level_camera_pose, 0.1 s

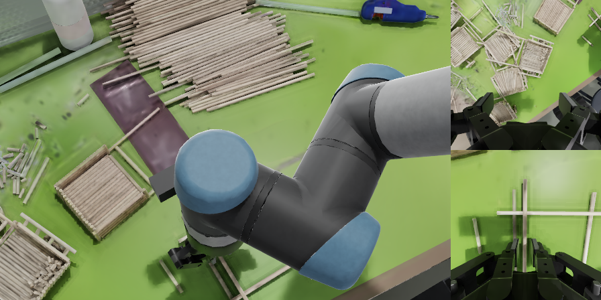R -10 758 200, 0 100 0, 86 0 52, 18. L -313 487 154, -2 100 -3, 96 1 -27, 85. Camera 792, 0 91 42, 100 0 0
R498690300500600500586500552018 L422622288498600497596501473085

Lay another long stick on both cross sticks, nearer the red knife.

R498685300500600500586499552058
